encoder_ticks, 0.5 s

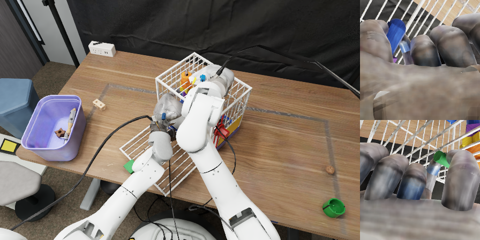R joints -28 2 -40 -106 -107 -49 70, 625 3 284, 29 27 -92, -80 59 -8, 12, tips -44 -158 215, -46 -192 218, -19 -163 137, 1 -168 131, 22 -172 125. L joints 51 1 23 -90 27 21 25, 670 65 154, 68 -62 -40, 68 74 0, 21, tips -40 146 213, -42 192 217, -11 152 137, 10 155 132, 31 158 127. Camera 35 -43 880, 58 12 -80, 21 -98 0
1726,2072,1595,843,832,1495,2848,12,-44,-158,215,-46,-192,218,-19,-163,137,1,-168,131,22,-172,125,2624,2064,2313,1026,2357,2289,2335,21,-40,146,213,-42,192,217,-11,152,137,10,155,132,31,158,127

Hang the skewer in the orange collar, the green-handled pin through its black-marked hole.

1722,2092,1605,855,826,1507,2835,0,-44,-159,215,-46,-192,218,-19,-163,137,1,-168,131,22,-172,125,2624,2064,2313,1026,2357,2289,2335,3,-40,146,213,-42,191,217,-11,152,137,10,155,132,31,158,127
